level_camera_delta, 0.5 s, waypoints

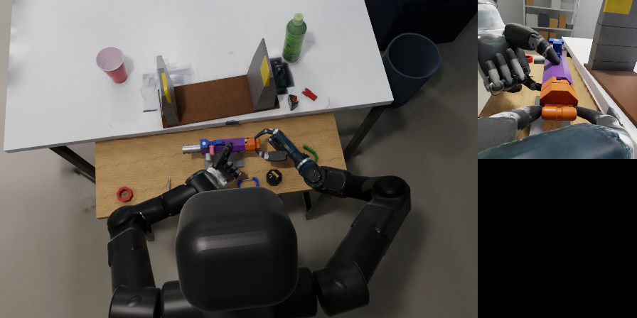R 41 1157 446, -99 12 -3, -4 -10 99, 31, tips -19 94 157, -25 148 172, -25 101 110, -42 106 103, -57 111 98. L -40 1154 439, 42 0 91, -5 100 2, 41, tips 7 90 166, 4 142 182, 26 102 112, 42 102 104, 58 110 101. Camera 1219, -1 95 33, 100 1 0

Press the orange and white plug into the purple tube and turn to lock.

R508503498501499500469t500500500i500500500 L498499499500501499459t500500500i500500500
